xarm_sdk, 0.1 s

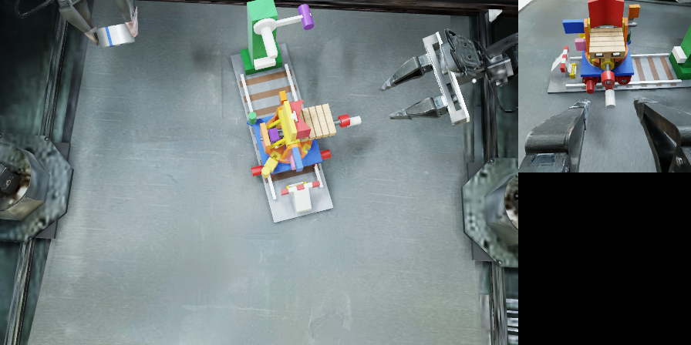R 156 -204 144, -27 88 -38, 96 29 0, 42. L 230 261 196, -67 -31 -67, 13 -94 31, 56. Camera -184 7 948, 25 1 -97, 5 -100 1
right.set_servo_cartesian([156.4, -204.2, 144.0, 179.8, -67.5, 107.0])
right.set_gripper_position(554)
left.set_servo_cartesian([229.6, 261.3, 196.2, 155.4, 42.4, -9.2])
left.set_gripper_position(730)

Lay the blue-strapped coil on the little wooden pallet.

right.set_servo_cartesian([156.6, -203.9, 143.9, 179.7, -67.5, 107.1])
right.set_gripper_position(543)
left.set_servo_cartesian([247.6, 226.7, 207.8, 156.7, 35.0, -17.9])
left.set_gripper_position(197)
